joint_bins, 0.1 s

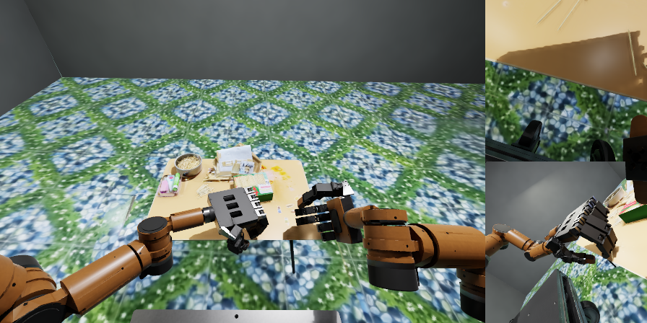R joints 130 -77 26 104 9 -106 -11, 560 -194 96, 18 98 -12, 4 11 99, 25, tips -97 -80 143, -87 -103 147, -63 -118 143, -37 -90 43, -19 -109 35. L joints -103 -101 -79 63 -100 -30 -66, 506 -39 17, -14 -6 -99, 85 -52 -9, 32, tips -96 79 144, -91 108 147, -68 127 145, -37 90 42, -18 109 34. Torso joints 128. Base. Camera 94 -3 701, 76 -1 -65, 0 -100 2

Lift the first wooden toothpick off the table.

128 128 128 128 128 128 128 42 128 128 128 128 128 128 128 128 128 128 128 128 128 128 128 128 127 127 126 127 127 131 52 128 128 128 128 128 128 128 128 127 128 128 128 128 128 128 128 128 128 128
